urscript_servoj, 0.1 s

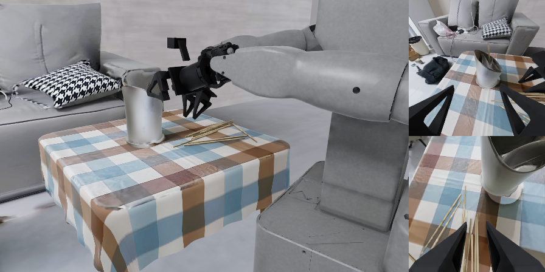R joints -36 -27 64 84 -10 -33 49, 518 78 72, -3 60 -80, 100 -3 -6, 37. L joints -30 4 3 -125 3 27 -1, 450 259 188, 93 3 -37, 2 -100 -3, 89. Camera -115 792 329, 59 -74 -33, -78 -63 0
servoj([-0.6294, -0.4779, 1.1247, 1.4673, -0.1665, -0.5823, 0.8485]) # right
rq_move(151) # right
servoj([-0.5233, 0.0681, 0.0537, -2.1813, 0.0607, 0.4664, -0.0127]) # left
rq_move(2) # left

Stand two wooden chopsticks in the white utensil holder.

servoj([-0.6469, -0.4781, 1.1503, 1.4596, -0.1418, -0.6035, 0.8557]) # right
rq_move(148) # right
